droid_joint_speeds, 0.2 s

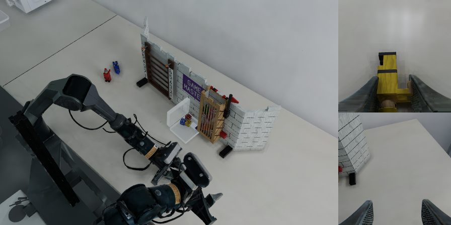R joints -11 32 -42 -3 52 4, 184 -356 293, 79 -22 -57, -27 -96 -1, 53. L joints -57 134 -73 40 -31 -24, 253 -202 15, 19 -84 -50, -98 -22 -1, 32. Camera -108 -512 1010, 43 43 -79, 70 -71 -1

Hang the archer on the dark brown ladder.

[0.00, 0.00, 0.00, 0.00, 0.00, 0.00, 0.47, 0.01, -0.05, 0.00, 0.06, 0.03, -0.06, 1.00]
